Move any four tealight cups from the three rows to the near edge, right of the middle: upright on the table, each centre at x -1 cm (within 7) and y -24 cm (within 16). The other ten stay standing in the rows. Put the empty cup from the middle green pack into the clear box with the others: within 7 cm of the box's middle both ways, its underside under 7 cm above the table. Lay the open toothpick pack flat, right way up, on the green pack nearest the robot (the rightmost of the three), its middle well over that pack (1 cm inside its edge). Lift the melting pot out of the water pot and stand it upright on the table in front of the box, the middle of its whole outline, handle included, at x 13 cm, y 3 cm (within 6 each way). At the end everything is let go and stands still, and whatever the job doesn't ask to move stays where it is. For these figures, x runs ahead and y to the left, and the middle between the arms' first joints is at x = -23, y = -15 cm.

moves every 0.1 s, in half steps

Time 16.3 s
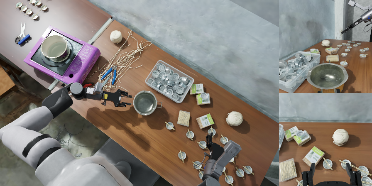C574 R591722259545559567582502443070e515714157 L488740309597519486486500401036e377689263

L503528498
L503514498500502500521
L502506496500502500521
L501508494500500503516
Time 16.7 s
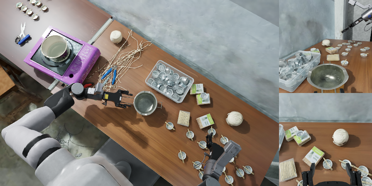C574 R591722259545559567582502443070e515714157 L488741309597518487486500401054e378691263

L500508493
L499508491
L498508494
L499506496
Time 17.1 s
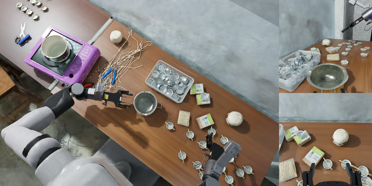C574 R591722259545559567582502443070e515714157 L488741309597519487486500401055e378691263

L499506496
L499504496
hold
hold
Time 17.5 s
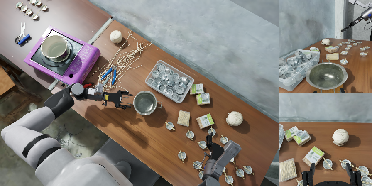C574 R591722259545559567582502443070e515714157 L488742308597519486486500401055e378691263

hold
hold
R487508492495490503500 L494480502
R473518487489482508500 L490458503
R463530472477472509500 L475438513502496506500
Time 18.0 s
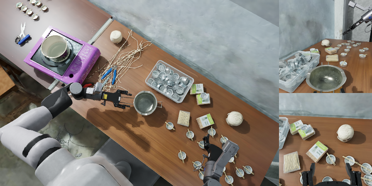C574 R586725258535565567587503451070e521711152 L487737309597521487487499401055e374687263

R450534467473462510500 L463430517504492512500
R446536462469458508493 L443426521503488518500
R445540461467456506493 L431430524502486523500
R452546453463456500493 L433438523502486523500
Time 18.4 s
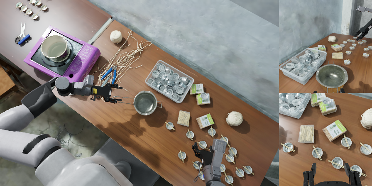C574 R573733251510580559598503480064e541698139 L475723314594534496496499400055e364672259

R447544457464456501500 L439444521502486520500
R447542457464454498495 L456456517502490516500
R449540460465456496500 L469466512503494510500
R456534465470460492495 L486480505
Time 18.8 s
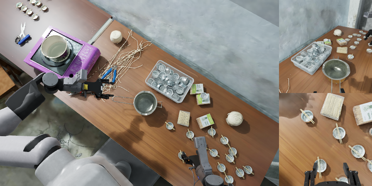C574 R560742243494592538599502511058e559682138 L467716317590544503503500400055e360665252

R461530469473462490500 L496490501
R473520480480474492500 L500496500
R486510488488482494500 L501496502
R502502496495492493500 L503496500
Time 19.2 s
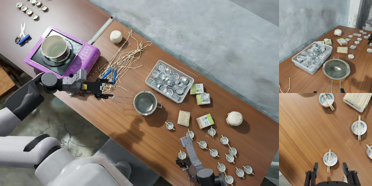C574 R554746238492597525596500528056e568673143 L466716317590544503503500400055e360664252

L503496500
hold
hold
hold
R499518506
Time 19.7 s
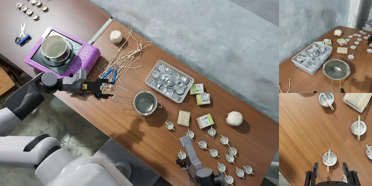C574 R554747239493597525596499529056e568673144 L467715317590544503503500400055e360664252

R498538511
R494546509
R494544502
R497532500e505498507
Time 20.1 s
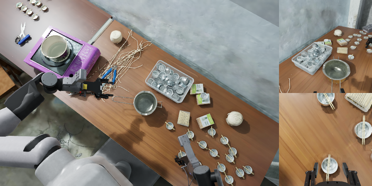C574 R554755240493597525596500529056e568676146 L467715317590544503503500400055e360664252

R497524500e507492507
R506510501500500500475
R503502500500500500474
R503500500500500500484
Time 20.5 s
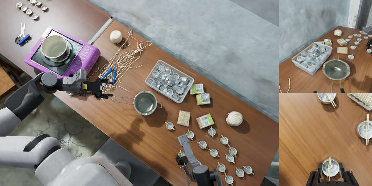C574 R554757240493597525596500529037e569675146 L467715317590544503503500400055e360664252

R500500500500500500494
R500478500500500500494
R501456502500500500494
R503446505502500499504e514470500
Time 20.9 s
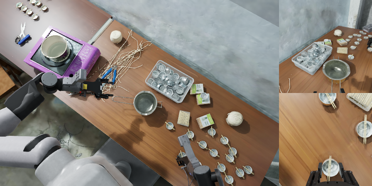C574 R553751240492597524596501529037e569673146 L467715317590544503503500400055e360664252

R503450505e514468500
R507472503
R504490502
hold
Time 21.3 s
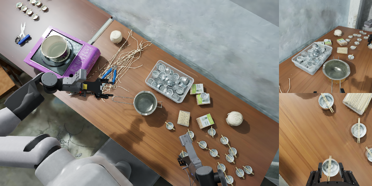C574 R554747240493597525596500529037e571669145 L467715317590544503503500400055e360664252

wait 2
R490498475
R481496450
R474508430
R471520422
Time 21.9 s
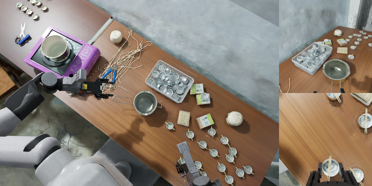C574 R550747230493596526596499529037e569665138 L467715317590544503503500400055e360664252

R479540446
R491554474
R497546492
R495532496
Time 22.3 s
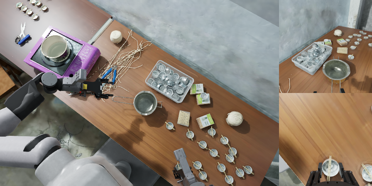C574 R549755225493597525596500529037e568664135 L467715317590544503503500400055e360664252

R497516500501500502518
R497506500501500502518e506494505
R500502500498500501512e506492505
R505500504
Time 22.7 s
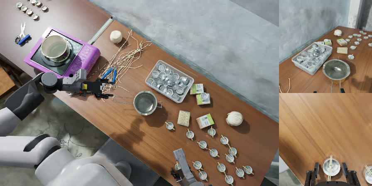C574 R548756225492597524596500529053e568663136 L467715317590544503503500400055e360664252

R504500502
hold
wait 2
R502480503
R503458508
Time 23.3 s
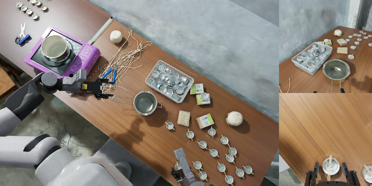C574 R548754225492597524596501529053e569664137 L467715317590544503503500400055e360664252

R518448539
R531450564
R543468595
R551484609
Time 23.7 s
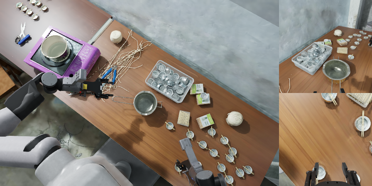C574 R555747238492597524596501529053e571667145 L467715317590544503503500400055e360664252

R547494611
R548494608
R542496593e521496588
R537494579e517486576
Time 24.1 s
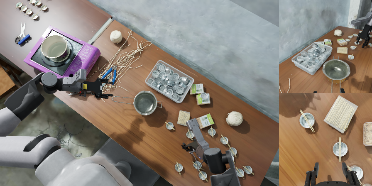C574 R563747257491597524596502529053e575670163 L467715317590544503503500400055e360664252

R529494558
R520494542
R508498521
R503498508
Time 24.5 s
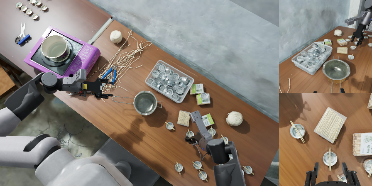C574 R567747264492597524596501529053e576669170 L467715317590544503503500400055e360664252

hold
hold
R500518507
R498538514
R496546508
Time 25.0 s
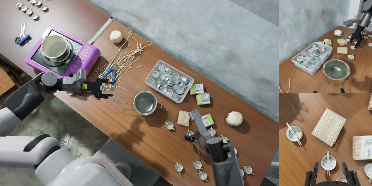C574 R567751266492597525596500529053e576671171 L467715317590544503503500400055e360664252

R494542499
R498532497
R496524498
R497514500500500500477e505490507
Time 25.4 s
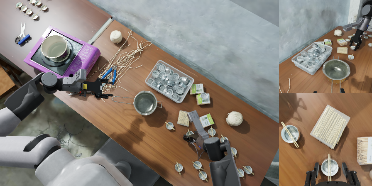C574 R566757266492597525596501529049e575673172 L467715317590544503503500400055e360664252

R497506500500500500477e506484505
R504498499500500497485
R506496501500500497494
R500476500500500500494
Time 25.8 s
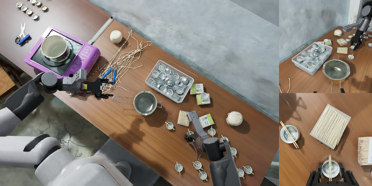C574 R566756266493597525596500529037e576670173 L467715317590544503503500400055e360664252

R499454498500500500494
R502446503500500500504
R502450503e513464501
R502470503e510472500
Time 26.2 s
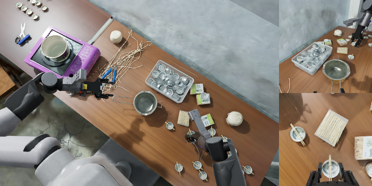C574 R566748266492597524596501529037e578666172 L467715317590544503503500400055e360664252

R507488503
hold
hold
hold
R482500481
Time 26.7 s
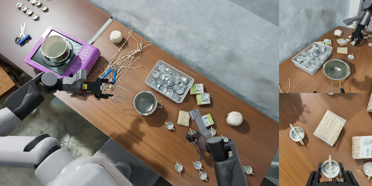C574 R566747266493597524596500529037e578665171 L467715317590544503503500400055e360664252

R462498463
R433500437
R417498422
R404500411e486508429
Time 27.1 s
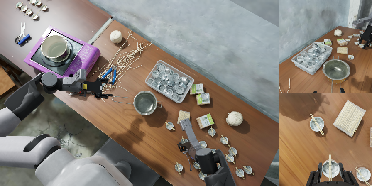C574 R553746254493597525596500528037e576668161 L467715317590544503503500400055e360664252

R401500406e484500430
R415512416
R425522426
R454540457
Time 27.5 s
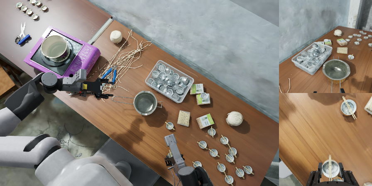C574 R538748239493597525596499529037e573669151 L467715317590544503503500400055e360664252

R478556479
R493548490e504496509
R493534493e509490513
R504512502502498499518
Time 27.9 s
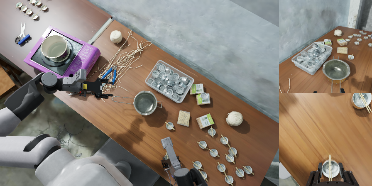C574 R535756237492597524596501529039e573669152 L467715317590544503503500400055e360664252

R504504502502500499518
R503500500500500500513
hold
hold
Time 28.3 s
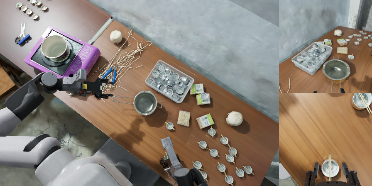C574 R535757237492597525596501529054e573669152 L467715317590544503503500400055e360664252

hold
hold
R506478498
R511456495
R542448483
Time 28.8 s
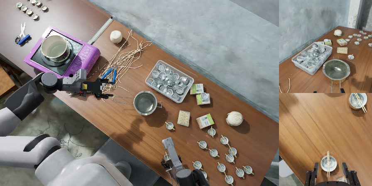C574 R537752236491597524595501530054e573665149 L467715317590544503503500400055e360664252

R570452467
R601470452
R611488445
R617498441
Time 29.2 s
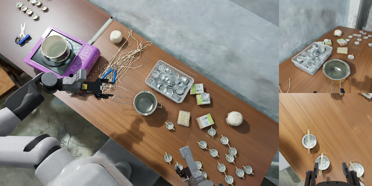C574 R556747227491596525595501531054e571653137 L467715317590544503503500400055e360664252

R615500440
R600500448
R587500453
R561498469
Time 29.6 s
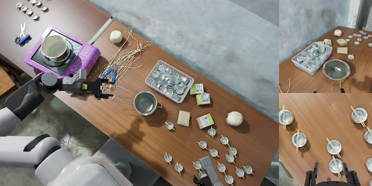C574 R575747217492597525595501530054e567648129 L467715317590544503503500400055e360664252

R543500477
R519500492
R508500497
hold
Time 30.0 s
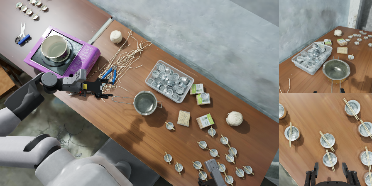C574 R579747215492597525596501529054e567647129 L467715317590544503503500400055e360664252

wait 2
R499516506
R497536510
R492544506
R493542500
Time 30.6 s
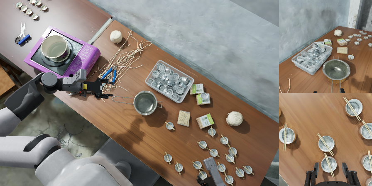C574 R579753216493597525596500529054e568649131 L467715317590544503503500400055e360664252

R496532498
R495524496
R494512499500500500476
R494506499500500500476
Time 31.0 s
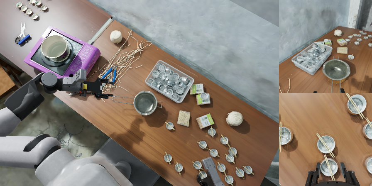C574 R579756216493597525596499529041e569650132 L467715317590544503503500400055e360664252

R494502499498500501485
R494502499498500501494
R494480499498500501494
R494456499500500500494
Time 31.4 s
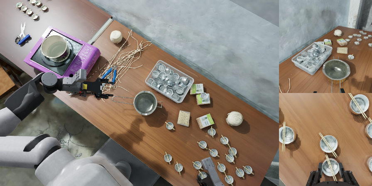C574 R578754216492597524596501529037e569650132 L467715317590544503503500400055e360664252

R503446505502500499504
R505450504
R505472504
R504490502
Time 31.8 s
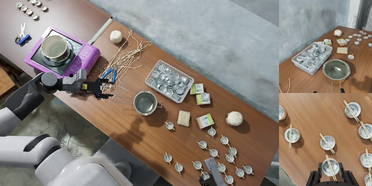C574 R578747216492597524596500529037e567648130 L467715317590544503503500400055e360664252

hold
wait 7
R482498513
R461498525
R428498544
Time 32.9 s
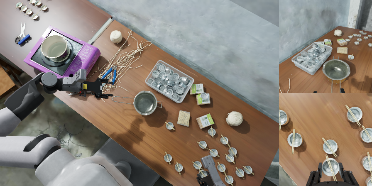C574 R574746219494597524596499528037e568649131 L467715317590544503503500400055e360664252

R408500553
R389500562
R383498564
R378498567
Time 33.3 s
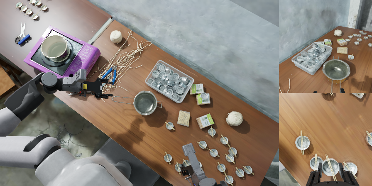C574 R554746232494597524596499527037e573657142 L467715317590544503503500400055e360664252

R378500567
R378500567
R377500566
R393514557
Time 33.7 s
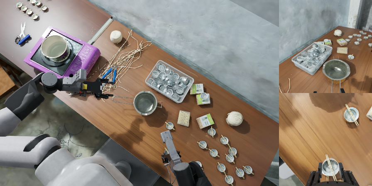C574 R532746245494597524596498528037e574672158 L467715317590544503503500400055e360664252

R409526548
R447544523e494522551
R473556507e504496527
R500544497
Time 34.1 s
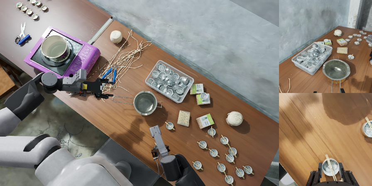C574 R523754249493597525596500529037e572678168 L467715317590544503503500400055e360664252

R499530498
R497516500500502500518
R496508498498502501518e514474517
R494504495500500503513e516472516
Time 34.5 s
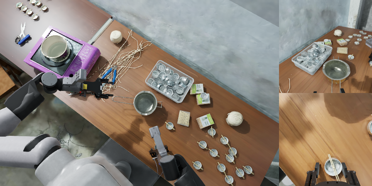C574 R522757249492597524596501529052e573676169 L467715317590544503503500400055e360664252

R507500503
hold
hold
hold
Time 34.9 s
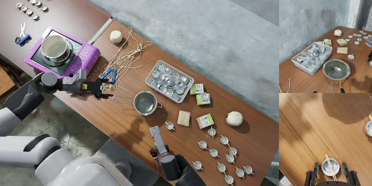C574 R523757249493597525596500529054e574675170 L467715317590544503503500400055e360664252

hold
hold
hold
hold
R506474498
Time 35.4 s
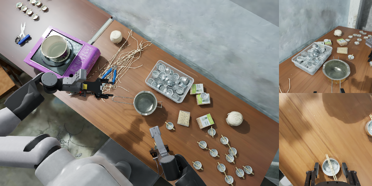C574 R523756249492597524596501529054e574673169 L467715317590544503503500400055e360664252

R513448493
R556444482502498499500
R593456465502494499500e522414430
R624476451e514406414
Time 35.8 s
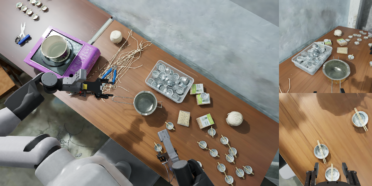C574 R534748244490596524595502532054e577663160 L467715317590544503503500400055e360664252

R634488446501498494500
R634498444499498496500
R636498442499498498500
R620498448499498498500
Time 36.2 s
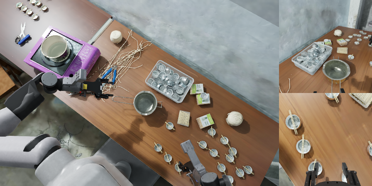C574 R559747233489596524593501537054e575651145 L467715317590544503503500400055e360664252

R608498455
R574498469500500497500
R553500477
R525500487
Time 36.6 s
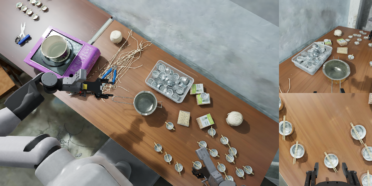C574 R572747227490597524593500537054e573648139 L467715317590544503503500400055e360664252

R511500495
hold
hold
R499518506
R497536510
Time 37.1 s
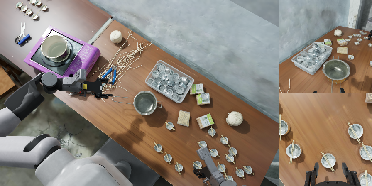C574 R574749228491597525593499537054e573648140 L467715317590544503503500400055e360664252

R492544503
R494542499
R496532498
R495524496
